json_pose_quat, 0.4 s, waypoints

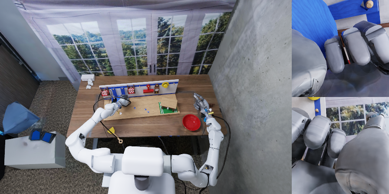R 560 -406 318, 55 80 23, -69 29 66, 59, tips -63 -123 245, -60 -193 245, -21 -128 155, -1 -126 152, 16 -134 143. L 641 224 121, 71 51 -48, 61 -79 5, 83, tips -84 126 216, -86 226 214, -33 154 119, -11 157 116, 4 170 108. Camera -157 -15 1381, 55 0 -83, 1 -100 0
{"right": {"position": [0.560, -0.406, 0.318], "rotation": [0.514, -0.067, 0.616, 0.593], "gripper": 0.059, "thumb": [-0.063, -0.123, 0.245], "index": [-0.060, -0.193, 0.245], "middle": [-0.021, -0.128, 0.155], "ring": [-0.001, -0.126, 0.152], "little": [0.016, -0.134, 0.143]}, "left": {"position": [0.641, 0.224, 0.121], "rotation": [0.143, -0.810, -0.289, -0.489], "gripper": 0.083, "thumb": [-0.084, 0.126, 0.216], "index": [-0.086, 0.226, 0.214], "middle": [-0.033, 0.154, 0.119], "ring": [-0.011, 0.157, 0.116], "little": [0.004, 0.170, 0.108]}}

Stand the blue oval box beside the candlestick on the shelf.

{"right": {"rotation": [0.514, -0.066, 0.616, 0.593], "gripper": 0.060, "thumb": [-0.062, -0.124, 0.245]}, "left": {"position": [0.654, 0.225, 0.119], "rotation": [0.139, -0.813, -0.280, -0.491], "gripper": 0.041}}
